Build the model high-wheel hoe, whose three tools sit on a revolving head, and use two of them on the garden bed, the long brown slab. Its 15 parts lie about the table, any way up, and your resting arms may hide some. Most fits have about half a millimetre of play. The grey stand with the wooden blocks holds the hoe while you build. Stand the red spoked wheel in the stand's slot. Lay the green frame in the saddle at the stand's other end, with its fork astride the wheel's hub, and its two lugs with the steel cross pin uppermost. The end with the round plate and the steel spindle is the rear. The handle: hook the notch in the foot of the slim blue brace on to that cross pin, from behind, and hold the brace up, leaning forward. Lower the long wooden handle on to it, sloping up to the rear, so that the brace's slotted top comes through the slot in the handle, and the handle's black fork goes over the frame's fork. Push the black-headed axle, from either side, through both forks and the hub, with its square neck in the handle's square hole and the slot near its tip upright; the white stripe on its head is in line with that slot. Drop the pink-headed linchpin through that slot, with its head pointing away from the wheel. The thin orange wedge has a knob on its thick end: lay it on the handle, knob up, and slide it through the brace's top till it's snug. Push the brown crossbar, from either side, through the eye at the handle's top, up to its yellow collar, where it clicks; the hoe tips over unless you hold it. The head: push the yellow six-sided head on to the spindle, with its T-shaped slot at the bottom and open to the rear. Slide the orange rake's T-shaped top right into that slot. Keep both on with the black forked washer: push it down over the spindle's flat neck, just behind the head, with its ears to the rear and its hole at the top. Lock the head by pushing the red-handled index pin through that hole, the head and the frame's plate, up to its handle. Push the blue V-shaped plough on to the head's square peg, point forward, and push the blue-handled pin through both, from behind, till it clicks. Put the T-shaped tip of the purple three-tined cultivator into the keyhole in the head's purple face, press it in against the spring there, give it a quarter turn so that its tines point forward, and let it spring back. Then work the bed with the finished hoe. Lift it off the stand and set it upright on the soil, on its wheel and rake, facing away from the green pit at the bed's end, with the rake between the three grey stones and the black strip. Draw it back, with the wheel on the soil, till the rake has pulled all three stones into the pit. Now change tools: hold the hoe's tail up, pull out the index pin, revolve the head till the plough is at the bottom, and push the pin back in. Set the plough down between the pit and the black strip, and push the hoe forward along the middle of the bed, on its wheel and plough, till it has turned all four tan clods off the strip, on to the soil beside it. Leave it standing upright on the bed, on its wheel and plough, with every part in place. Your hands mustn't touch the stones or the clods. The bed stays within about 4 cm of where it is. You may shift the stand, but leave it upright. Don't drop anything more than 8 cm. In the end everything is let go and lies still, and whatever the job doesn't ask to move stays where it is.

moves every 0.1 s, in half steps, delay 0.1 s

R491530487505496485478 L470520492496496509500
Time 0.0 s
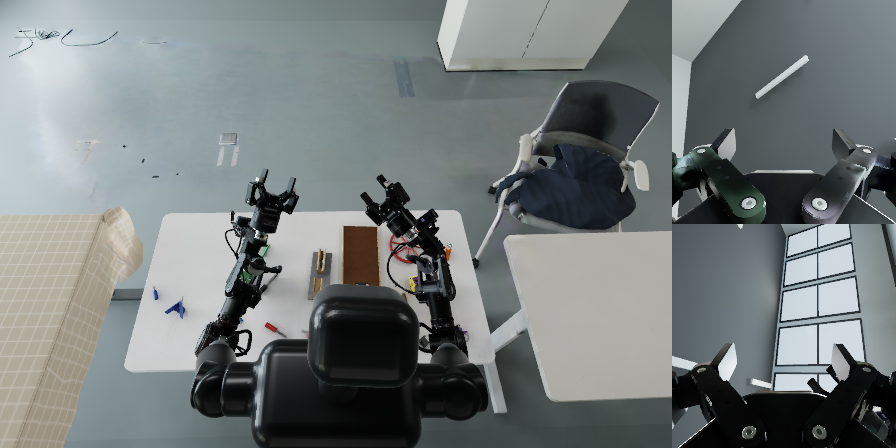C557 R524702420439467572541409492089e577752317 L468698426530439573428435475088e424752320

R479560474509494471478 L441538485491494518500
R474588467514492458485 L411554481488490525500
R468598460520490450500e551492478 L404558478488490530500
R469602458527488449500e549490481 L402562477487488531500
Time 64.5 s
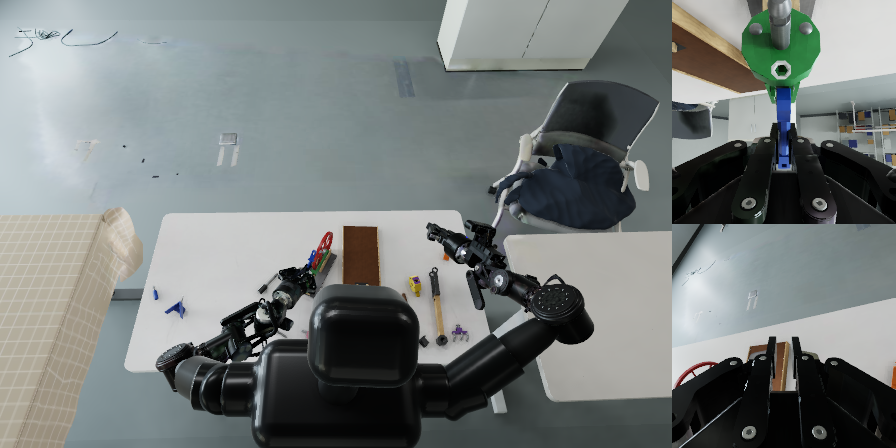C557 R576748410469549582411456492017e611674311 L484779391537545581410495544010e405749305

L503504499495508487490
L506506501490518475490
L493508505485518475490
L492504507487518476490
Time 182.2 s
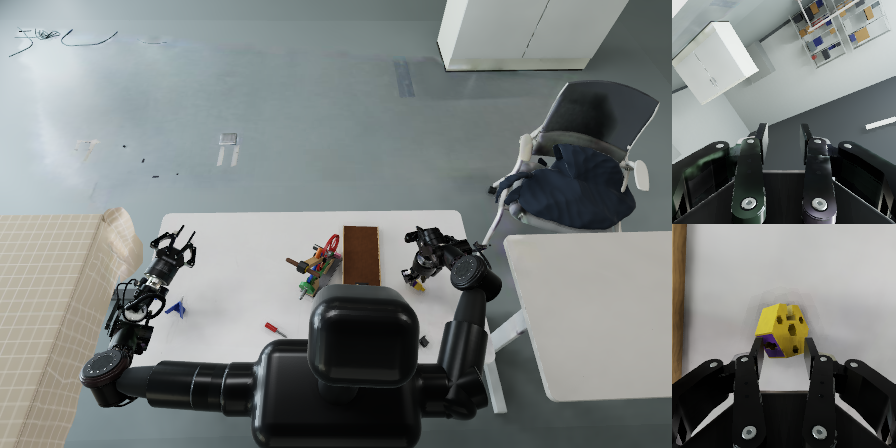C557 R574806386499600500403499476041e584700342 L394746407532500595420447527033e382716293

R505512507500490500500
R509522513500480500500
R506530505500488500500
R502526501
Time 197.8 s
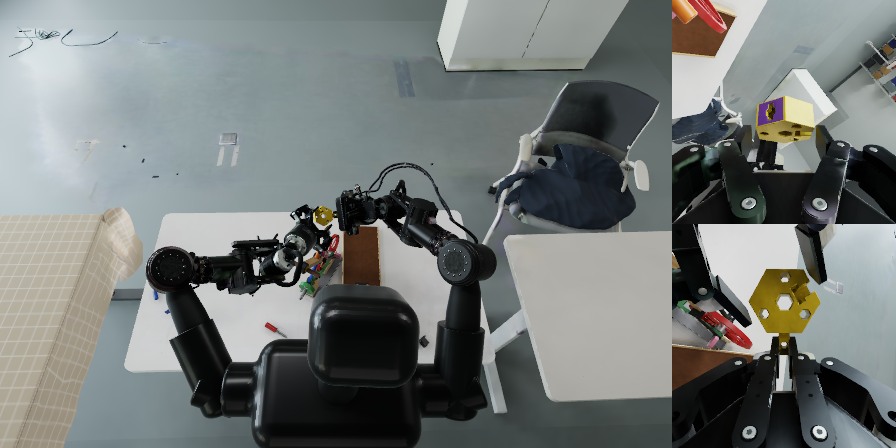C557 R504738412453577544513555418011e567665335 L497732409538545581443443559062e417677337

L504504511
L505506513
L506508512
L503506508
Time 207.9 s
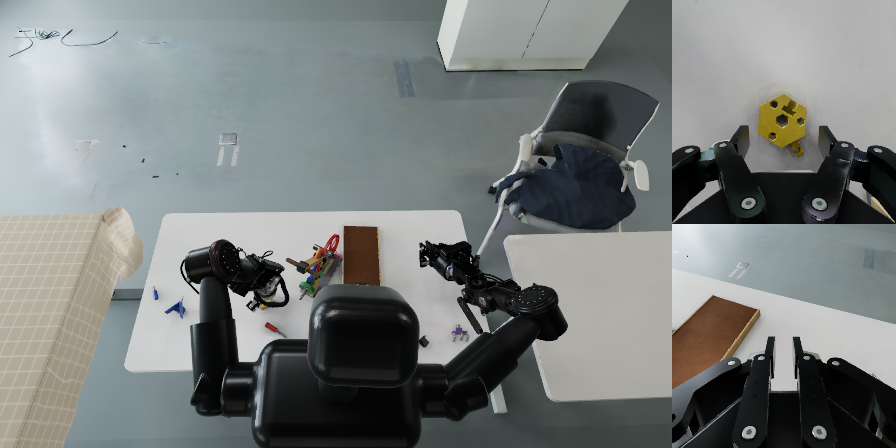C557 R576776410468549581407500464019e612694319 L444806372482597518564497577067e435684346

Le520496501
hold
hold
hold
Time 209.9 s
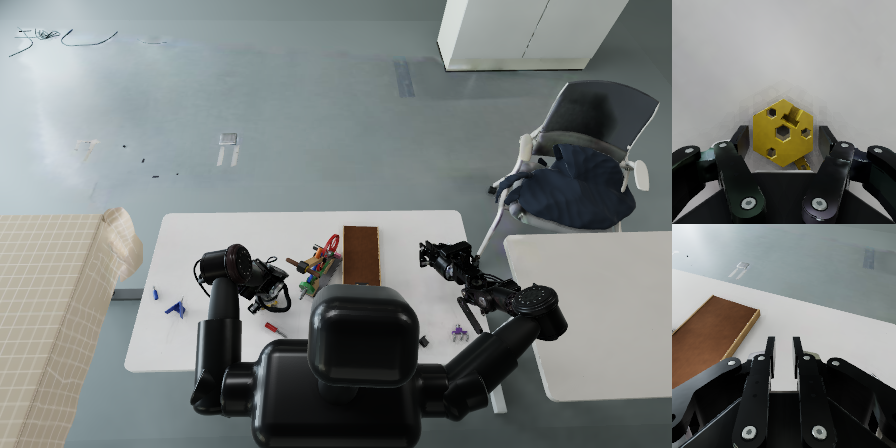C557 R576776410468549581407500464019e612694319 L442815373480596518566500575067e440693348

hold
hold
L499500502500500500460
L499500502500500500460
L500500500500500500460
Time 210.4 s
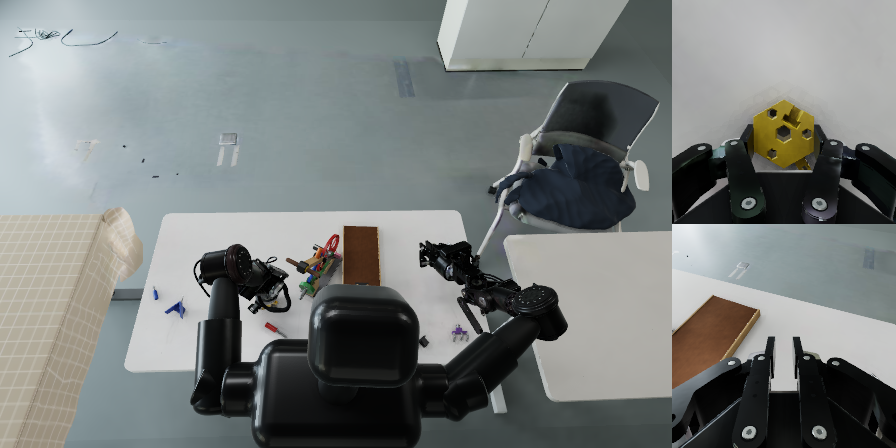C557 R576776410468549581407500464019e612694319 L442815373480596518566500575053e440693348

L498500499500500500460
L498500499500500500460
L500500500500500500460
hold
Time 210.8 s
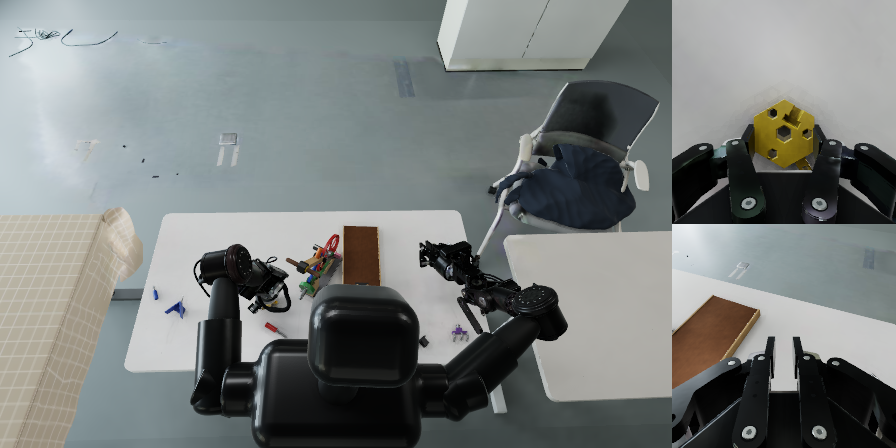C557 R576776410468549581407500464019e612694319 L442815373480596518566500575053e440692348

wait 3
L498472499
L498444499
L510448498499484484490
L521466493499468466490
L524480492498458454490
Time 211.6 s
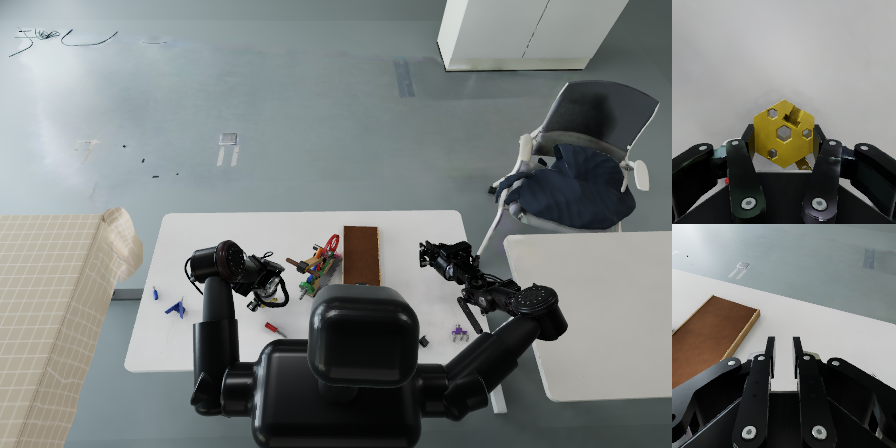C557 R576776410468549581407500464019e612694319 L444808372486598516561496579053e435686346

L525486490497454452490
L523490489497454452490
L527490486498454450490
L524490487498454450490
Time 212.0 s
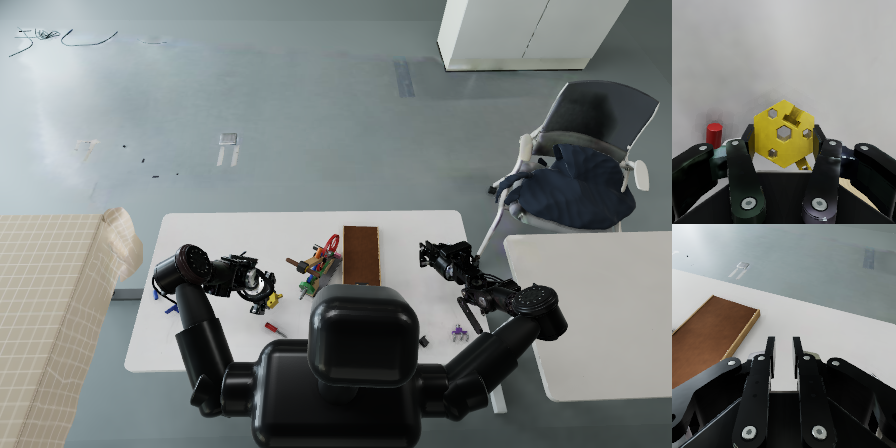C557 R576776410468549581407500464019e612694319 L451805370517598514528481594053e418686341

L524490487495454451490
L524490487495454451490
L524490487497454452490
L523492484497454452490
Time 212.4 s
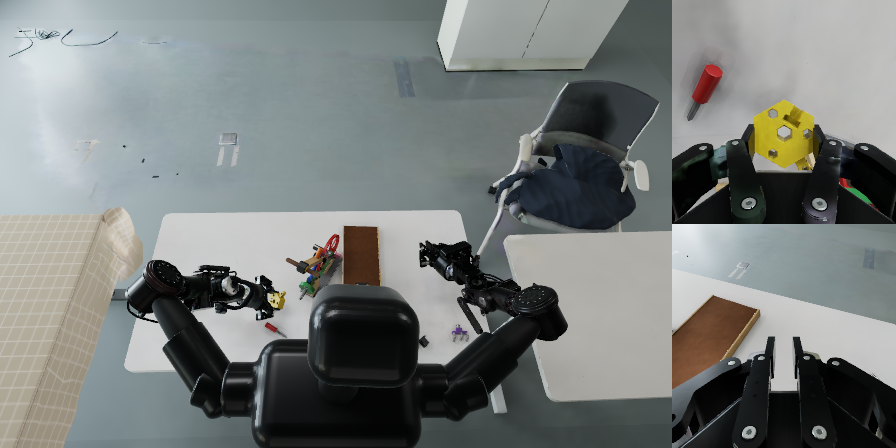C557 R576776410468549581407500464019e612694319 L458802368545586522488481597053e403691333

L523492484495454451490
L521492484495454451490
L520492485495454451490
L521494484494454453490
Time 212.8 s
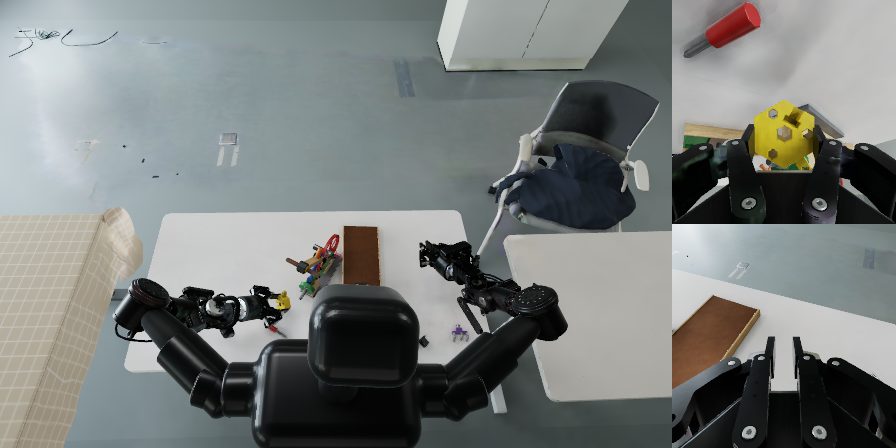C557 R576776410468549581407500464019e612694319 L464799366564566539452494588053e395701327

L521496484494454453490
L525496481493456450490
L527496480493456450490
L524496483495458455490
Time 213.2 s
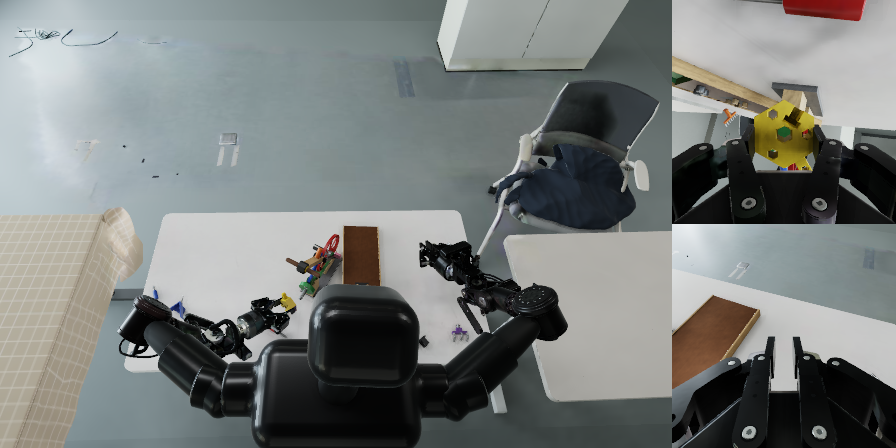C557 R576776410468549581407500464019e612694319 L469795365567543560428519566053e393715322

L524498483494462457490e502586454
L520498485495470464490e500576445
L515498487497474470490
L516500508499484484490
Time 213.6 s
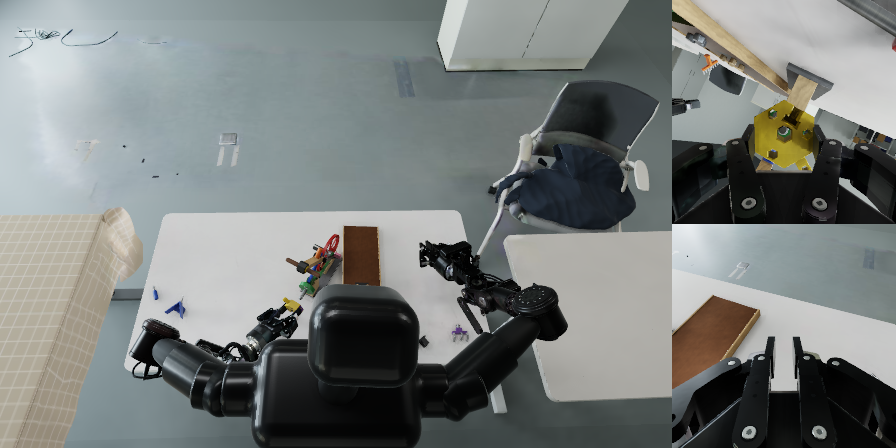C557 R576776410468549581407500464019e612694319 L473794363559526576422542546053e394730315

L519502525498496495490
L511498523e499508488
L505494509e494506484
L495500502
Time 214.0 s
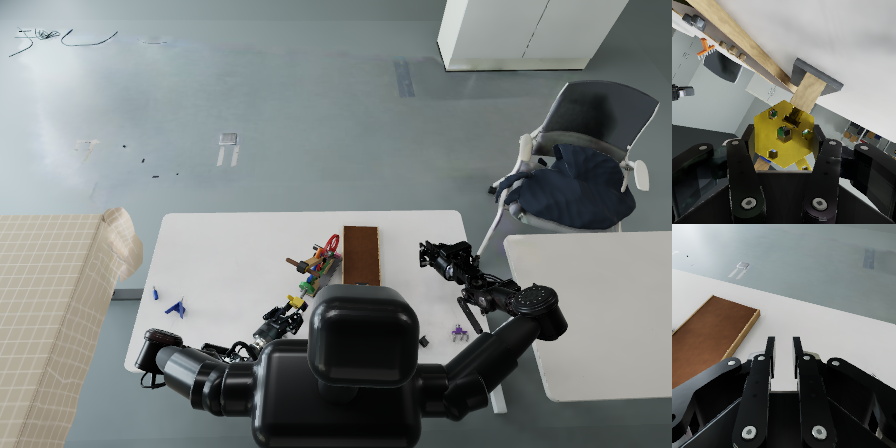C557 R576776410468549581407500464019e612694319 L476794366558524578423547543053e395735311

hold
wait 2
L496496503501498503490
L494496504
L496496503
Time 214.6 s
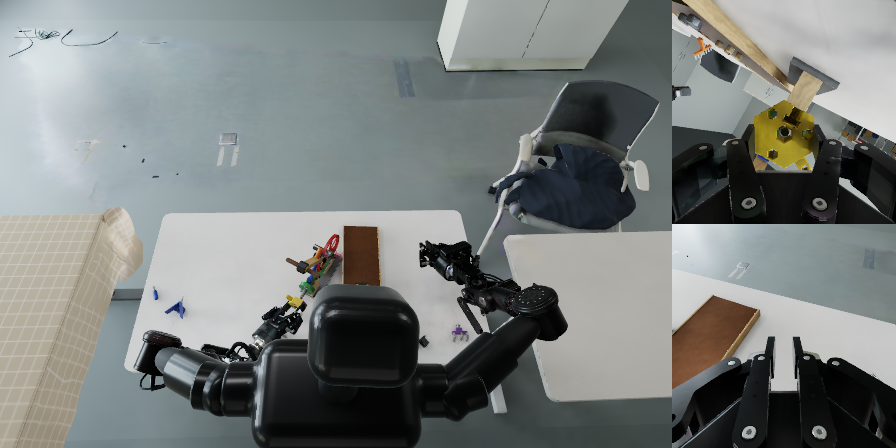C557 R576776410468549581407500464019e612694319 L475793366557525579422546542053e395735310

Le496504485
L503498504e494508479
L502500505
L504500506
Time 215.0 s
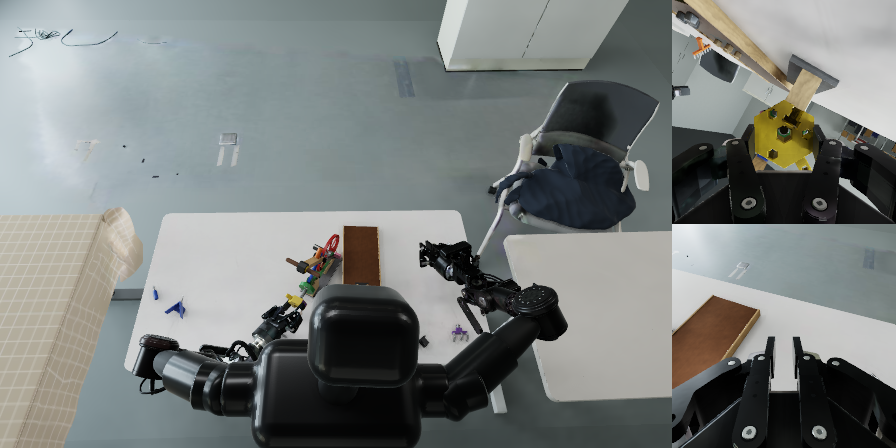C557 R576776410468549581407500464019e612694319 L475793367557525579422546542053e394735308

L504500506
L505498507e499512475
L507498508e497514470
L502502505
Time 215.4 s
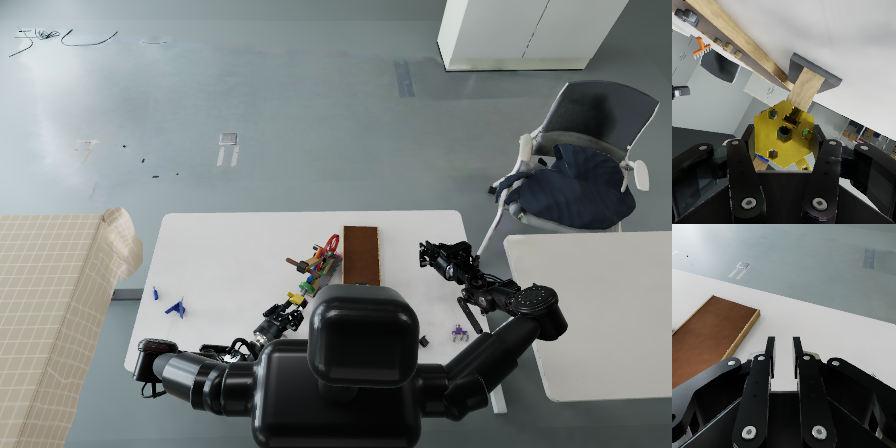C557 R576776410468549581407500464019e612694319 L476793368557525578422545542053e394736306

L504500506
L505500504
Le502506492
Le500506491
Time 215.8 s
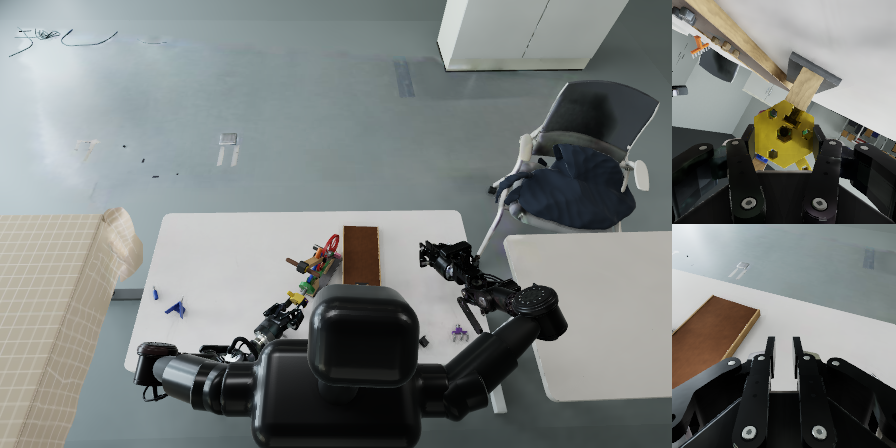C557 R576776410468549581407500464019e612694319 L476793369557525579422545542053e394737305

hold
hold
hold
L506500510
L511500519
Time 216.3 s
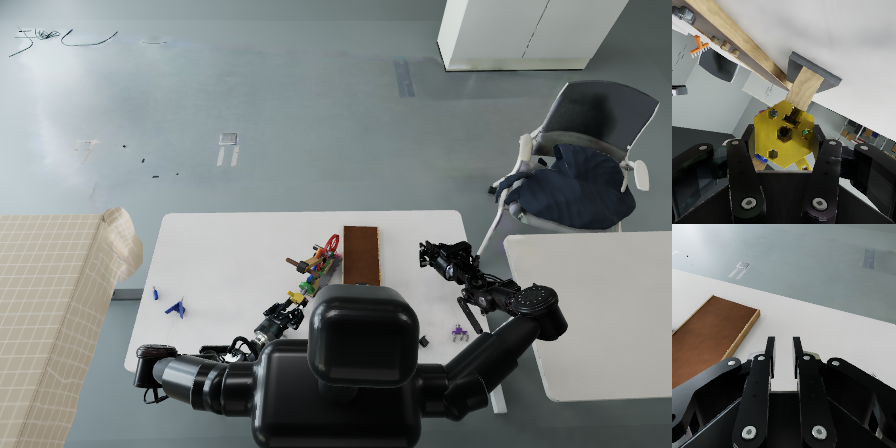C557 R576776410468549581407500464019e612694319 L476793369557525579422546542053e394738304

L512500521
L510500516
L509500513e505510494
L505500509e502510487
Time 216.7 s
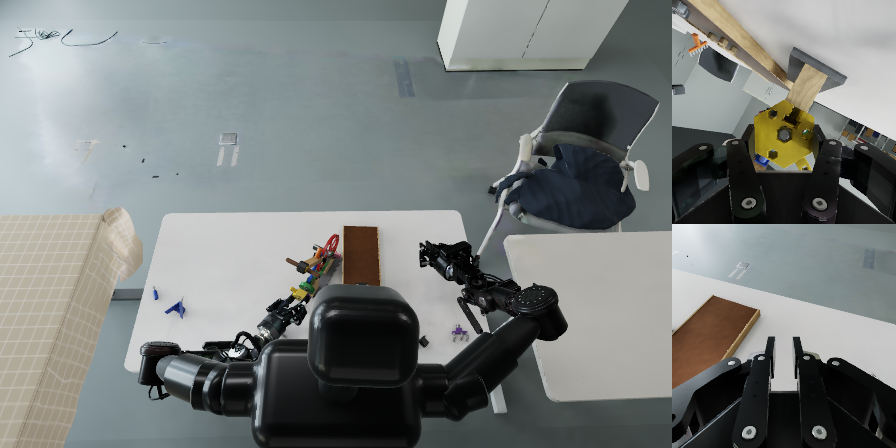C557 R576776410468549581407500464019e612694319 L478793373557525579422545542053e395739306

L504500506
L505500509
L507500512
L506500512
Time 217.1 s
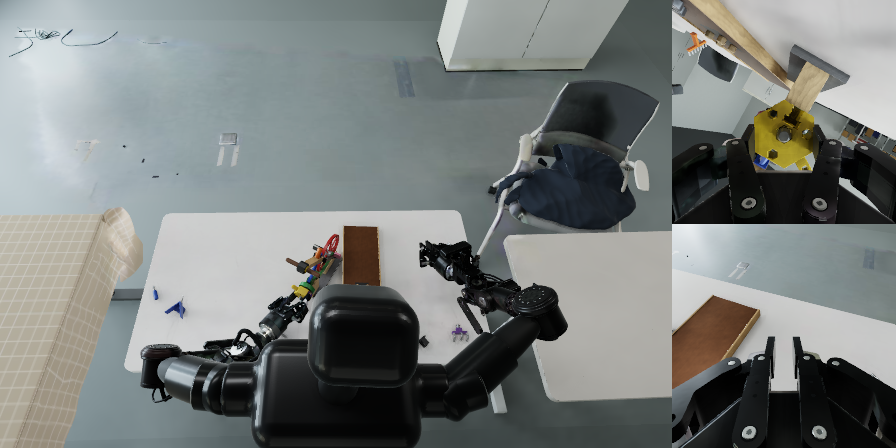C557 R576776410468549581407500464019e612694319 L479793375557525579422546542053e396740305

L504500506
hold
hold
hold
L501500503500500500514
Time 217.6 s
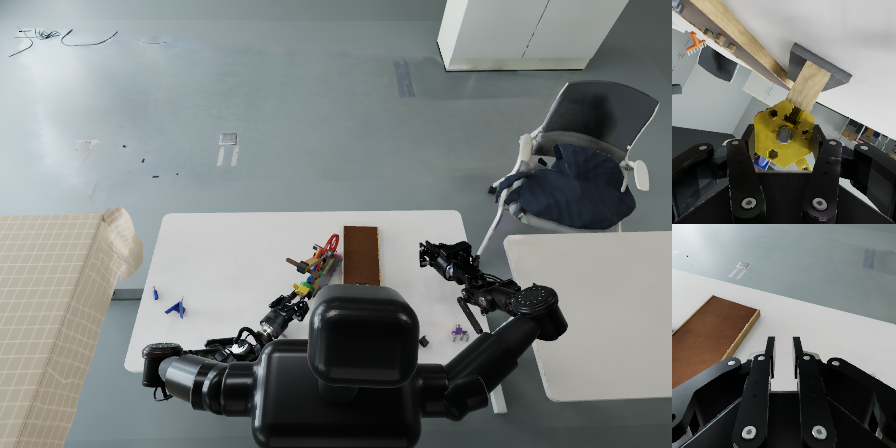C557 R576776410468549581407500464019e612694319 L480793376557525579422546542053e397741305

L501500503500500500509
L500498500500500500506
hold
hold
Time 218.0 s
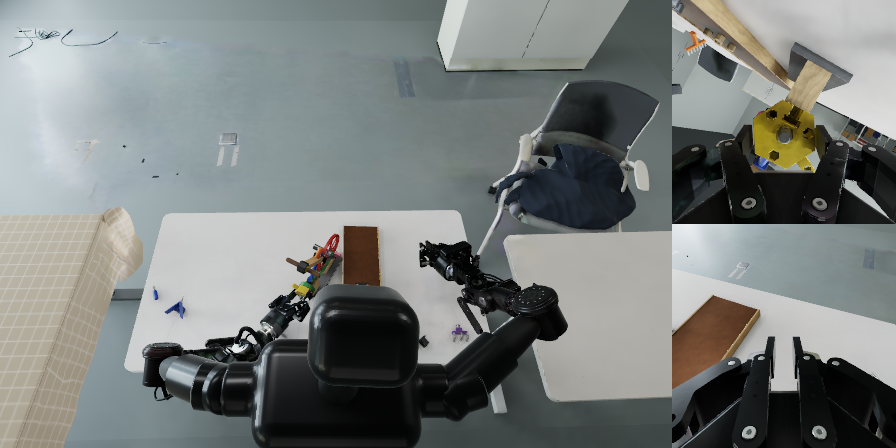C557 R576776410468549581407500464019e613695319 L480793376557525579422546542061e396740305

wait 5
R506504501499508515508 L484494479
R513510502497516530508 L467488457
R520516501495522542505 L443480466504498506500
R522516504498526550500 L428470483509496513500
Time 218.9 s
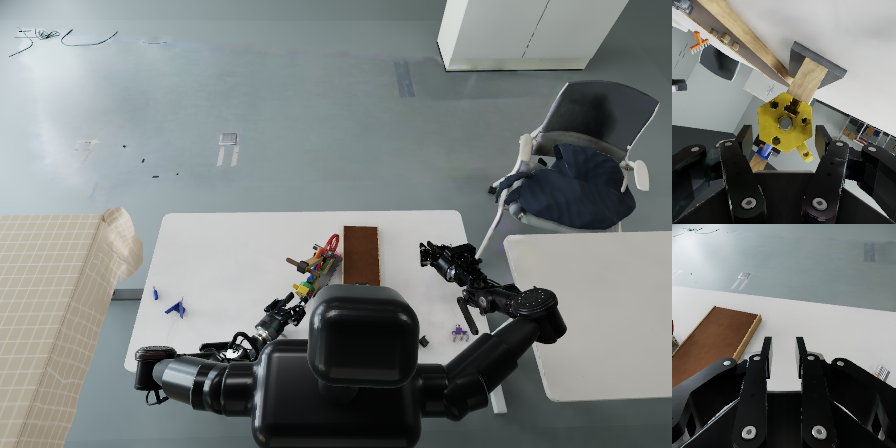C557 R577777410467545583406484471025e613698318 L476791371557524579421545543061e393737303

R525522503496528554500 L415460515516496521500
R524524501494528557500 L409454536519496525500
R524524501494528559500e507558477 L405446550523494527500
R524524501492530558500e506558474 L408446549523494527500e477444482
